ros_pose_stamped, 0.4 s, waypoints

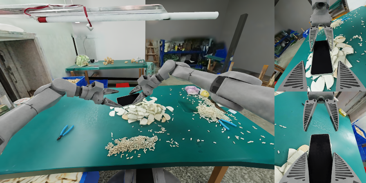R 450 66 141, 21 70 -69, 84 23 49, 81. L 418 159 159, 48 -74 -47, -84 -22 -50, 107. Base. Camera -241 22 520, 90 1 -43, 0 -100 -3
right_pose: {position: {x: 0.4500, y: 0.0662, z: 0.1406}, orientation: {x: -0.489, y: -0.777, z: -0.382, w: 0.106}}
right_gripper: {position: 0.0808}
left_pose: {position: {x: 0.4177, y: 0.1591, z: 0.1587}, orientation: {x: 0.596, y: -0.615, z: 0.506, w: 0.102}}
left_gripper: {position: 0.1066}
base: {forward: 0.0000, left: 0.0000, turn_left: 0.000}

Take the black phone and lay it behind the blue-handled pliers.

right_pose: {position: {x: 0.4499, y: 0.0668, z: 0.1427}, orientation: {x: -0.488, y: -0.776, z: -0.385, w: 0.107}}
right_gripper: {position: 0.0605}
left_pose: {position: {x: 0.4176, y: 0.1593, z: 0.1588}, orientation: {x: 0.596, y: -0.614, z: 0.507, w: 0.103}}
left_gripper: {position: 0.1082}
base: {forward: -0.0001, left: 0.0000, turn_left: 0.000}
